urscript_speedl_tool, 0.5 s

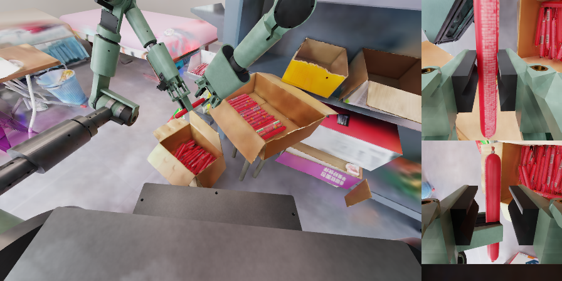R -30 303 423, -46 79 42, 57 62 -54, 26. L -86 331 410, 45 79 -41, -58 61 54, 15. Base. Head 5 52. Camera 876, 0 79 62, 100 0 0

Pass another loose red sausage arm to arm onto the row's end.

speedl(in_tool([0.001, 0.000, 0.067, -0.02, -0.01, -0.01]), a=5) # right
rq_move(255) # right
speedl(in_tool([0.000, 0.000, 0.000, 0.00, 0.00, 0.00]), a=5) # left
rq_move(217) # left
set_base([0.000, 0.000, 0.000])
set_head([0.00, 0.00])
